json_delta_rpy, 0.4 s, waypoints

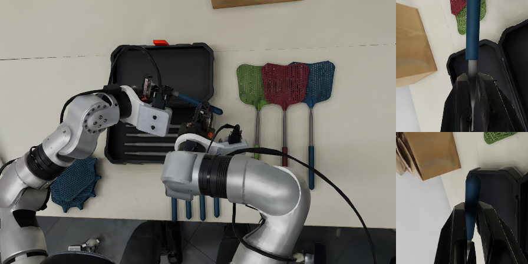R 352 -88 169, 84 -11 -52, -49 22 -84, 12. L 384 -15 173, 40 -56 -73, -71 32 -63, 9. Camera 145 -201 864, 22 17 -96, 2 -98 -17

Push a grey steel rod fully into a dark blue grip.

{"right": {"position": {"x": -0.1, "y": 2.1, "z": 0.1}, "rotation": {"roll": 0.5, "pitch": -0.1, "yaw": 0.1}, "grip": 0.00}, "left": {"position": {"x": -1.4, "y": -3.4, "z": 0.1}, "rotation": {"roll": 0.0, "pitch": -0.5, "yaw": -0.5}, "grip": 0.24}}
